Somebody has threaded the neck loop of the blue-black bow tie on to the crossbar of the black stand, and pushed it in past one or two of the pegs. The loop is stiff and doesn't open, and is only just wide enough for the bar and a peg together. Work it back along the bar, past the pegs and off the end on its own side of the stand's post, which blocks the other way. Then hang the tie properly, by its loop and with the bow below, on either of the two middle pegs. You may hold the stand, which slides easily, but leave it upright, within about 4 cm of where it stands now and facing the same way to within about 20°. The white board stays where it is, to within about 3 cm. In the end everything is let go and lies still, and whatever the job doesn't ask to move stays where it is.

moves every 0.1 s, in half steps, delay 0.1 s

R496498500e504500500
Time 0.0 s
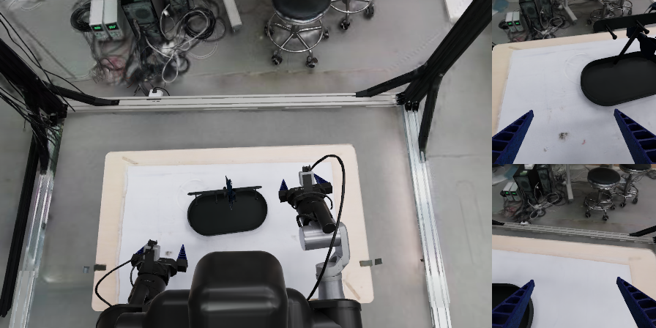C572 R540815340487558581599501516104e554780221 L432818288511559580599499487103e419753170

R488492499500498500500e512498505
R474486496498496498500e523496509
R462482494498494498500e535494514
R455478487498494498500e545490517
R453480479496494496500e551486519
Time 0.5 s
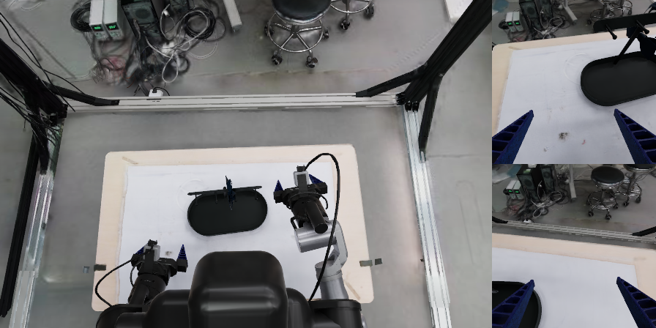C572 R535813339485559579598501517104e559779222 L432818288511559580599499487103e419753170

R452484471496494496500e555482521
R458488462496496496500e557478521
R465492454496498496500e557476519
R473496450496500496500e557472521
R483500449496502496500e553470521
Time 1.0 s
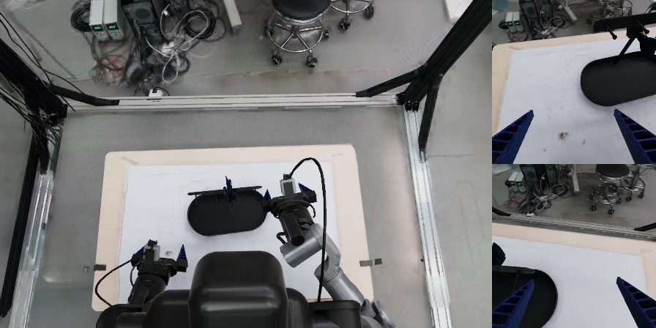C572 R526810329486563577598499518104e573774227 L432818288511559580599499487103e419753170

R493502451498504498500e549470517
R499502454498504498500e543472513
R502502460498502498500e535474512
R504500470500502500500e526480508
R505500482e516488505
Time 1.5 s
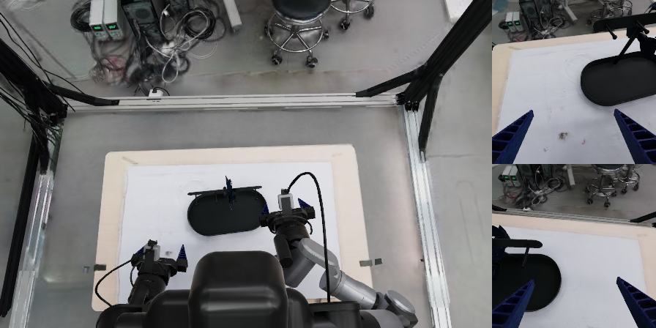C572 R525811318491565576599498514104e584767231 L432818288511559580599499487103e419753170

R500500492e506496504
hold
hold
hold
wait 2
R478506495496502498460
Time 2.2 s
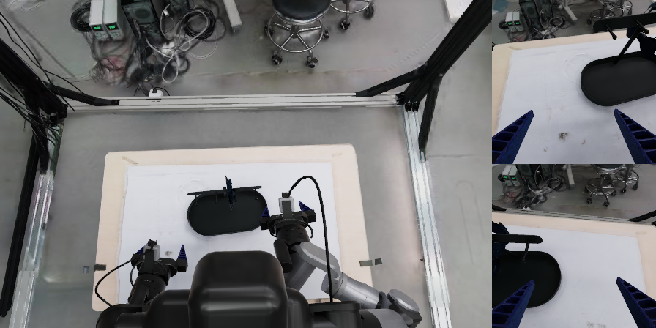C572 R526811316491565576599498513104e585766231 L432818288511559580599499487103e419753170

R457514487492502496460
R435518484492502498465
R433520482492502498484
R429522482490502497494
R459514490494502498500
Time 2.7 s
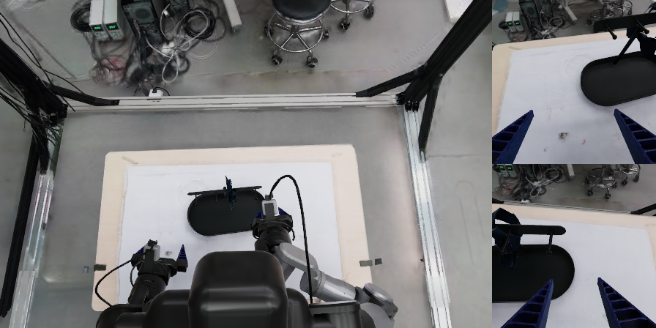C572 R513814313495570572599496511057e572774235 L432818288511559580599499487103e419753170

R456514493496500498500
R444520495
R426522494496500500500
R454516493
R458514498
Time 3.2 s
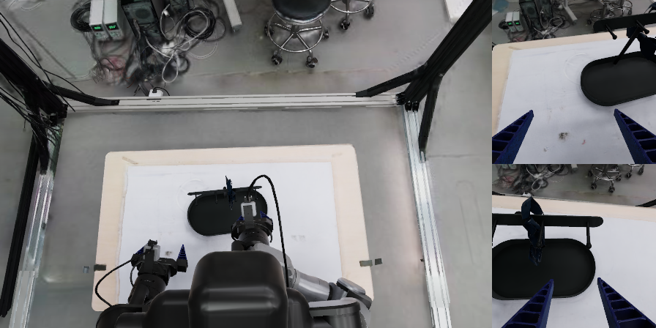C572 R499818311496572569599495510056e558778239 L432818288511559580599499487103e419753170

R456516501
R452514501
R462512502
R468510502
R482506501e489496523
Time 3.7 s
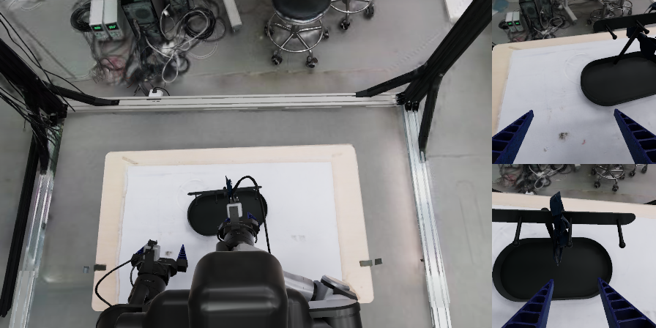C572 R490821311497572569599495510056e549779241 L432818288511559580599499487103e419753170

R486504501e492494526
R486506503
R484506501
R484506499
R484504501
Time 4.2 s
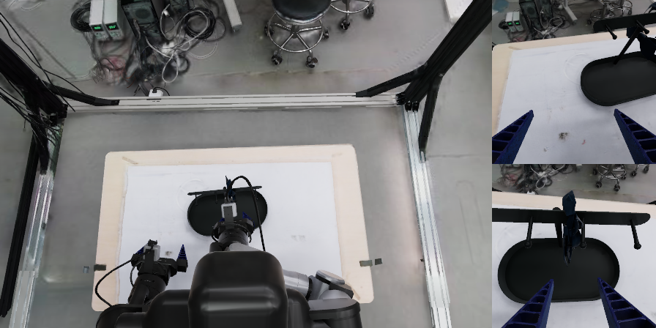C572 R486823312497572569599495510056e547779245 L432818288511559580599499487103e419753170

R484504501e491494523
R486504501e492492526
R494504502
R498502498
R498502498
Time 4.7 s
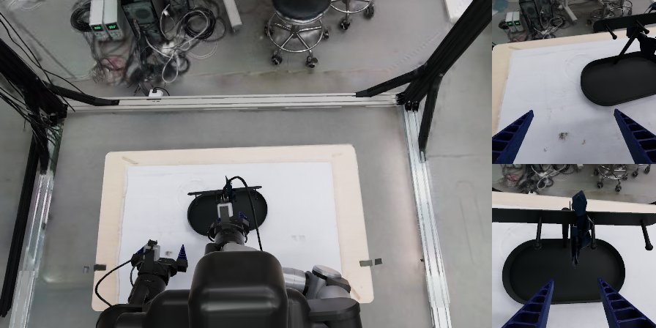C572 R483823312496572569599495510056e545778248 L432818288511559580599499487103e419753170

hold
hold
R497516514500500500480
R496530530502502502480
R503522524502502502488
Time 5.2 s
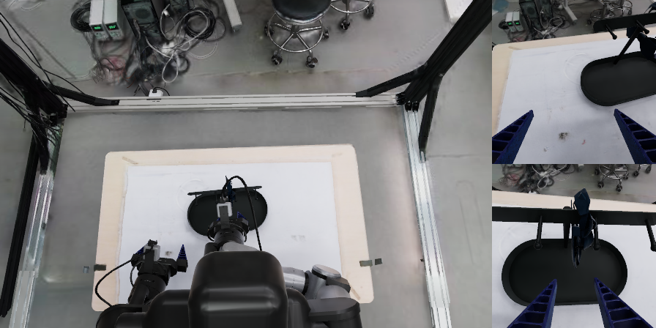C572 R483825314496572569599495510043e545778248 L432818288511559580599499487103e419753170

R503520520500500500490e507492524
R503522522500500500492e506488530
R503518524502500498495
R501516516
R499514512
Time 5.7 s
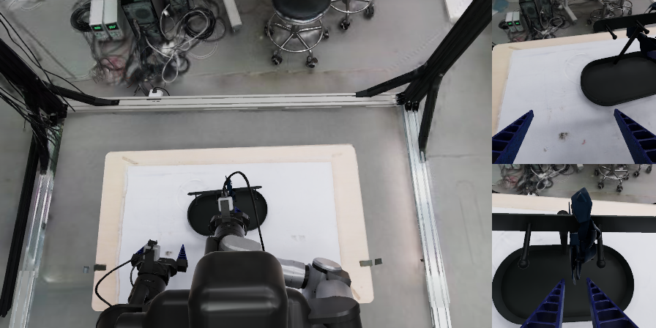C572 R483831319496571570599496510029e546776253 L432818288511559580599499487103e419753170

R499510512e503490522
R499508512e504488526
R503508512
R501512510
R502512508
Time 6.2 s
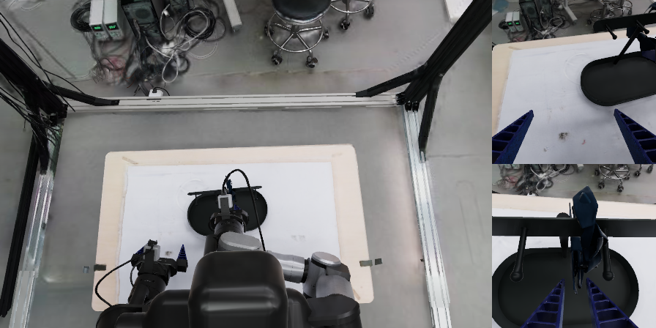C572 R482833322496571570599496510029e546775256 L432818288511559580599499487103e419753170

R502506506500500500472
R500500502500500502472e503494512
R500500502500500500485e503494510
R500498502502500498495
R500500500500500500495
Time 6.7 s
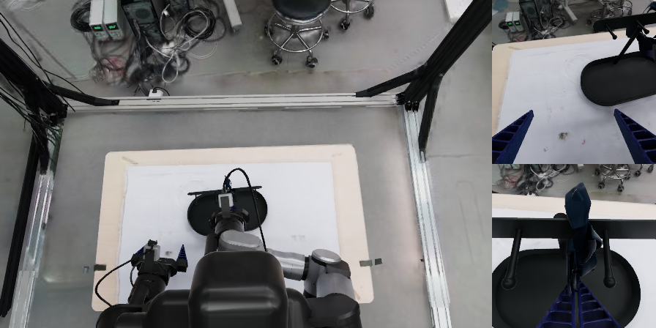C572 R482834323496571570599496510006e546774258 L432818288511559580599499487103e419753170

R502502498500500500495
hold
hold
hold
hold
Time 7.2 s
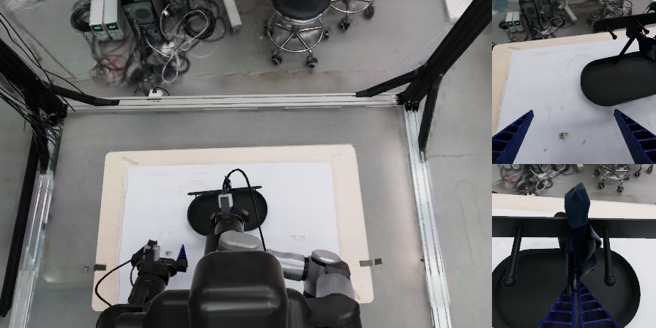C572 R482834322496571570599496510006e546774258 L432818288511559580599499487103e419753170

R500492494496500502495
R501482490490502503495
R501476486486502503495
R501476484482500501496
R503476482480500501496e502482532
R503474484480502501496e502478536
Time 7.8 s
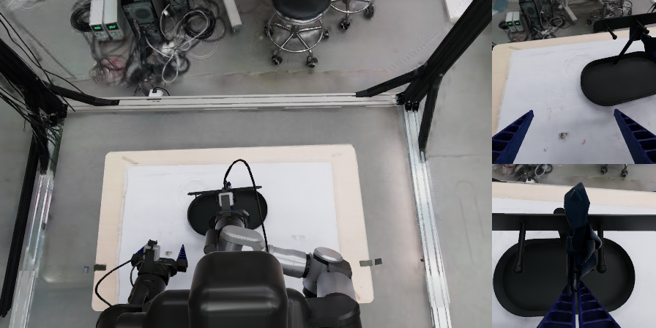C572 R483831318496580560600498510006e546773259 L432818288511559580599499487103e419753170

R503472488480500499496
R501476486480500499496
R498484494490502501496
R496492500e501492510
Re504494508
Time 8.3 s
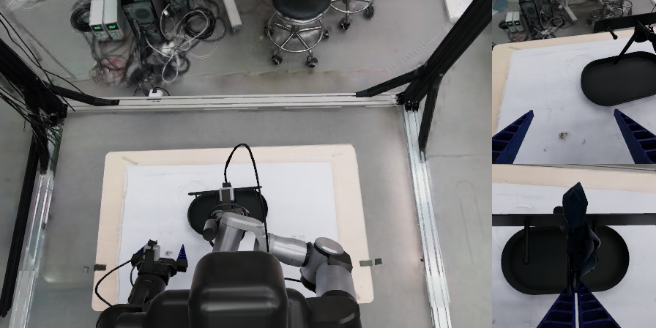C572 R484826314496588548600500508006e546770265 L432818288511559580599499487103e419753170

hold
hold
hold
R504498500
R512498501
R524500501
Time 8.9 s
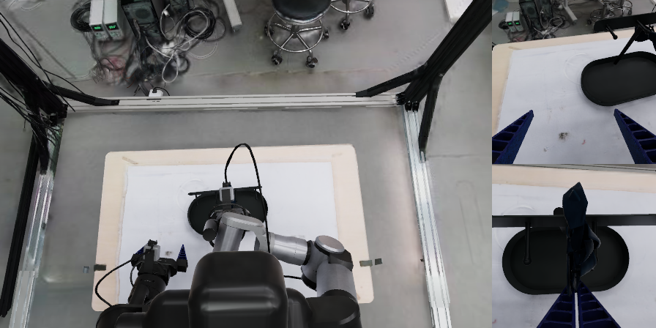C572 R484826315496587548600499509006e547769266 L432818288511559580599499487103e419753170

R532502502e535486512
R534500502e539484514
R534498504
R532500502
R536500500
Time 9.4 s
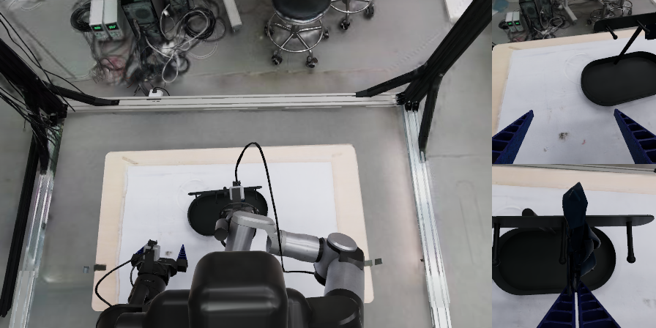C572 R493826315496587548600499509006e556767267 L432818288511559580599499487103e419753170

R536498502
R534500502
R534500504
R536500504e536484502
R536500502e536482502
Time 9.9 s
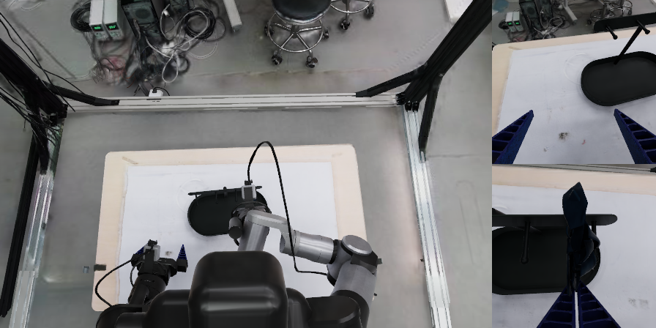C572 R501826316496588548600499509006e564765265 L432818288511559580599499487103e419753170

R534500502
R538500502
R548500503
R556498497500494500496
R559500489500490500496
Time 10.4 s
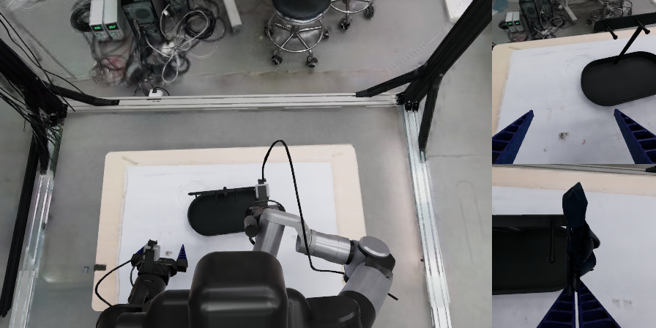C572 R514826316495587548599499511006e576760263 L432818288511559580599499487103e419753170

R546500475500480500496
R530500464498472500496
R522500459496470500496
R518500461496470500496
R510498463494468498496
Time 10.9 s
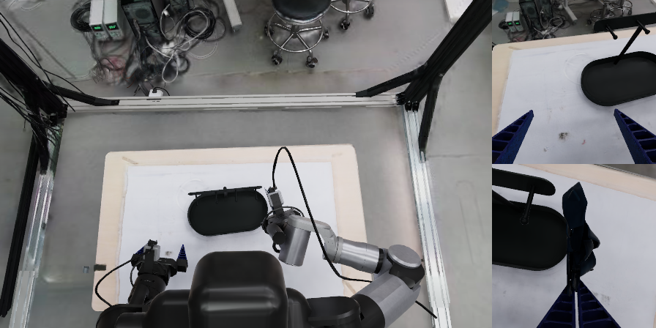C572 R522825309486588545595499532006e589753258 L432818288511559580599499487103e419753170

R504498464492468496496
R496496472490468493496
R491494475488468491496
R485494483490466493496
R483496487490466493496
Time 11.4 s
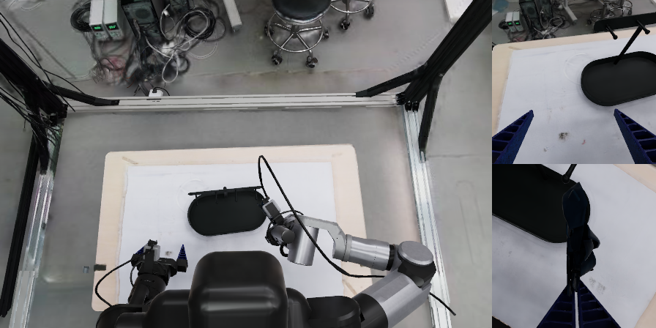C572 R521825301478592531581499559006e593746259 L432818288511559580599499487103e419753170

R470502494498466500496
R458508500504466506496
R450516503509470515496
R443518513515476521496
R447524515515480521496
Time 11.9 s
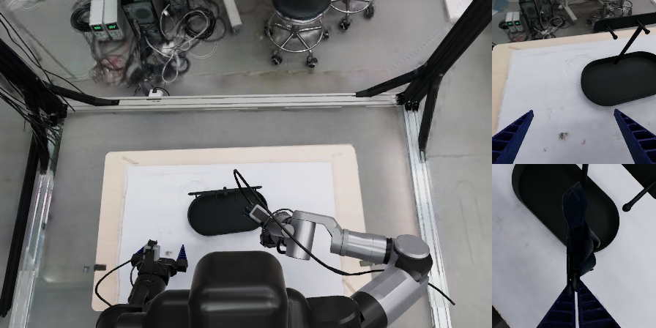C572 R510826301464590526559500581006e592745262 L432818288511559580599499487103e419753170

R449522515513482521496
R471516510507490512496
R479512513505494510496
R473510516507492512496
R477512515505492510496
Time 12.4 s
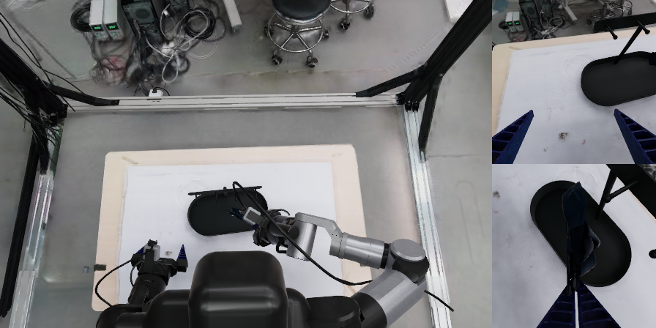C572 R500829305448580529548499588006e591748260 L432818288511559580599499487103e419753170

R481510511504494508496
R487506509504498506496
R490504507502498504496
R490506507502498504496
R489504509502498506496
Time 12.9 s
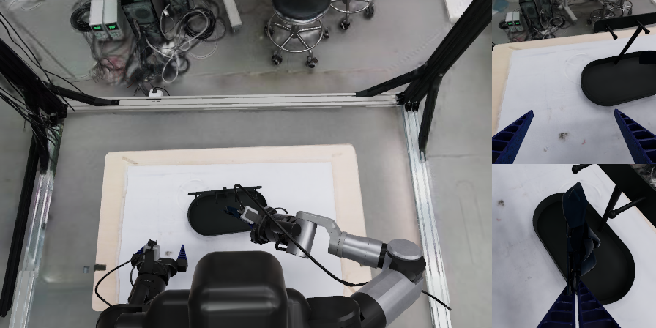C572 R496831307442576530544499590006e590750260 L432818288511559580599499487103e419753170

R490504507502496506496
R489504509502496504496
R492504508
R496502504e496508494
Re500508492
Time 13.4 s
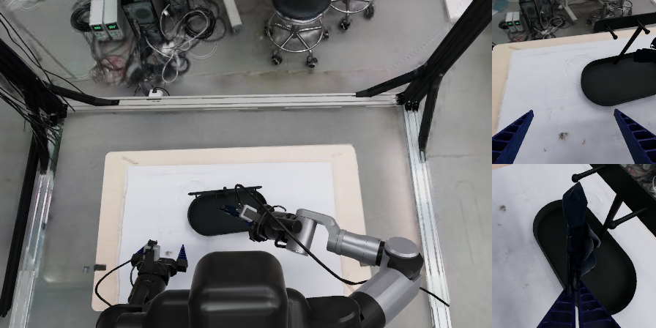C572 R493831309438573529542499591006e588750261 L432818288511559580599499487103e419753170

hold
hold
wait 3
R501504514
R500506530500500502496
R500504538
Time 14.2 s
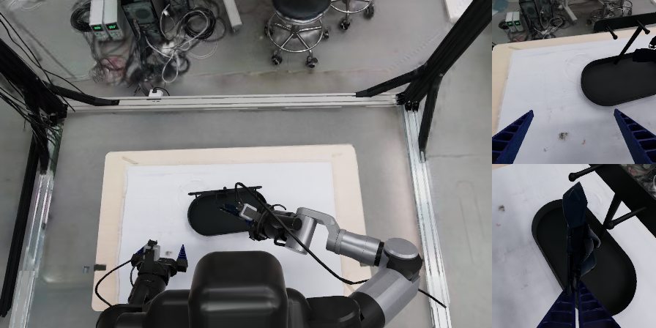C572 R493832311438573529542500591006e588751262 L432818288511559580599499487103e419753170

R504506534
R504506530
R504504526
R503502518
R503506514
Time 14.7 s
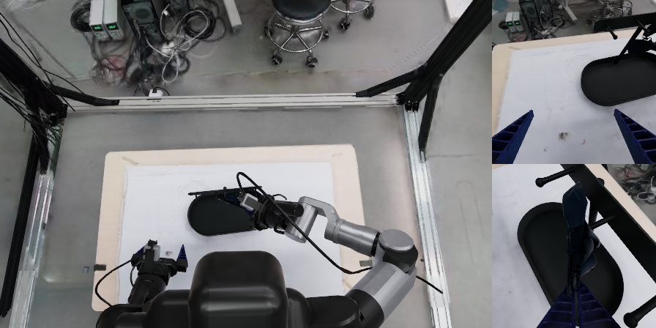C572 R494833319438573529542500591006e585749266 L432818288511559580599499487103e419753170

R503508510
R503508510
R502504506
R502508504
R502512502
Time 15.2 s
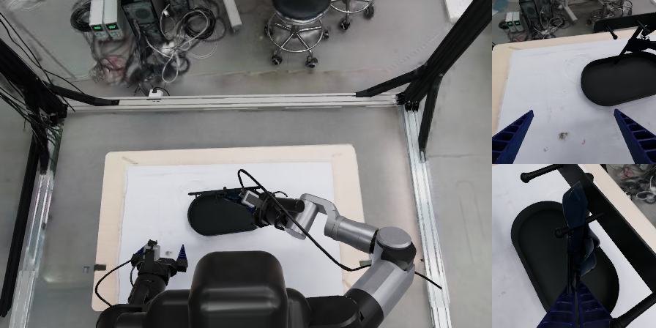C572 R495835321438573529542500591006e584748268 L432818288511559580599499487103e419753170

R502512502
R500506500
hold
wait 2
R498500500500500502521
R498500500500500502521
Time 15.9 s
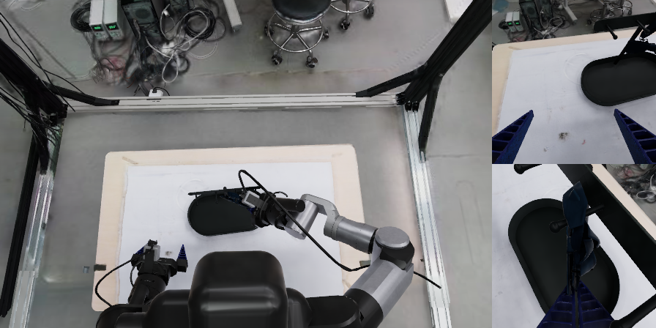C572 R495837321437572529542500591008e584749268 L432818288511559580599499487103e419753170

R500500500500500500516
hold
hold
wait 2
R512484493
R525470485
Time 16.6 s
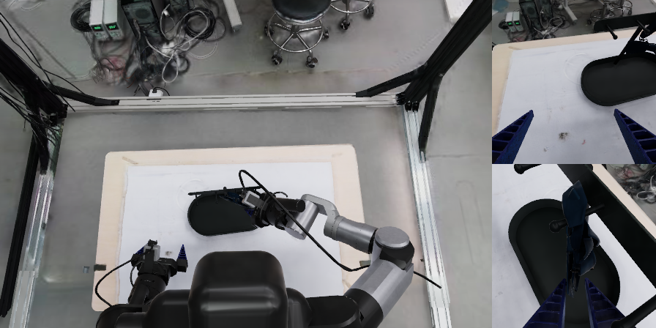C572 R496836321437572529542500591026e585748267 L432818288511559580599499487103e419753170

R539460476500500500530
R540452468500500500530
R540446458500500500518
R537440450
R531452456
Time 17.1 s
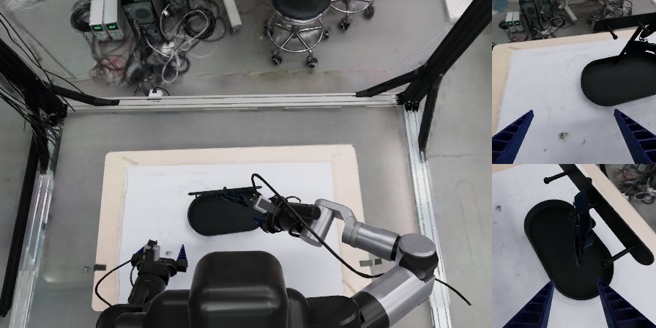C572 R505824313437572529542500591055e595740262 L432818288511559580599499487103e419753170

R520464467
R511482485
R504496496
hold
hold
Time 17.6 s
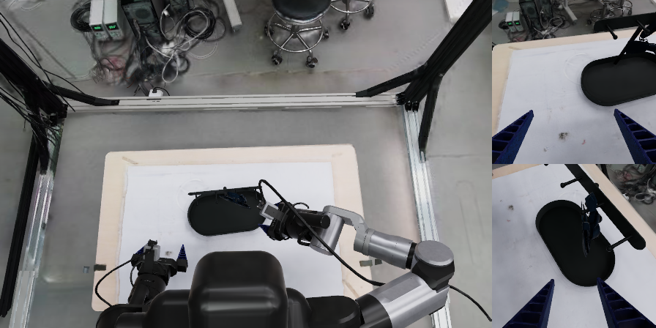C572 R508818308437572529542500591055e600734257 L432818288511559580599499487103e419753170

hold
hold
hold
hold
hold
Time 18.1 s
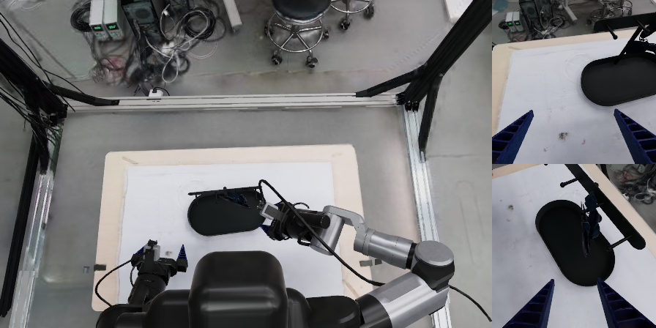C572 R508818308437572529542500591055e600734257 L432818288511559580599499487103e419753170

hold
hold
hold
hold
hold
